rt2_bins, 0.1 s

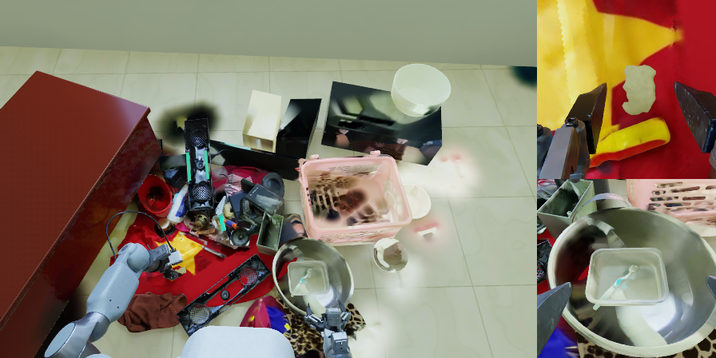R 303 -220 234, 81 11 -58, 13 -99 0, 101. L 439 331 39, 15 -30 -94, -89 -46 0, 53. Camera 43 -38 1543, 48 2 -88, 5 -100 1

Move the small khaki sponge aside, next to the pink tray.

0 128 128 128 128 128 128 0 128 128 126 128 128 128 124
